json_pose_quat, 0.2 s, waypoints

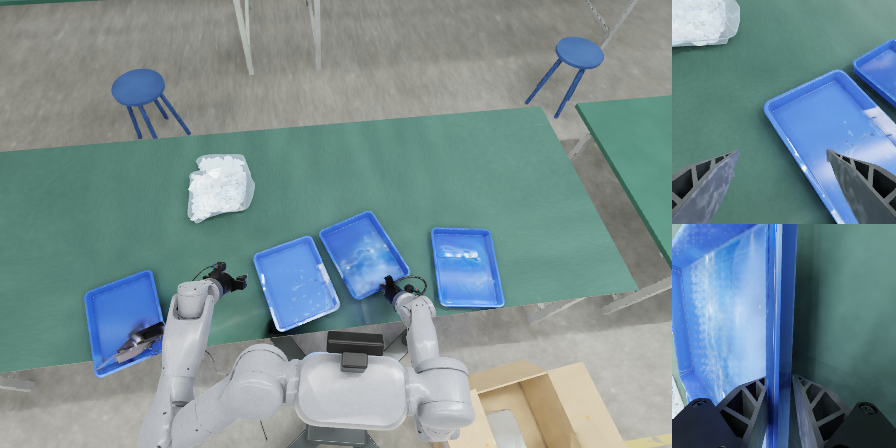R 412 -128 28, 58 37 -73, -63 -36 -69, 13. L 357 381 188, 62 -20 -76, -13 -98 16, 69. Camera -87 45 1406, 48 1 -88, 6 -100 2
{"right": {"position": [0.412, -0.128, 0.028], "rotation": [0.327, -0.807, 0.460, -0.171], "gripper": 0.013}, "left": {"position": [0.357, 0.381, 0.188], "rotation": [0.097, 0.936, -0.033, 0.336], "gripper": 0.069}}

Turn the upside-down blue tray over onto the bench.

{"right": {"position": [0.411, -0.129, 0.019], "rotation": [0.325, -0.809, 0.459, -0.171], "gripper": 0.000}, "left": {"position": [0.357, 0.368, 0.167], "rotation": [0.098, 0.954, 0.009, 0.282], "gripper": 0.063}}
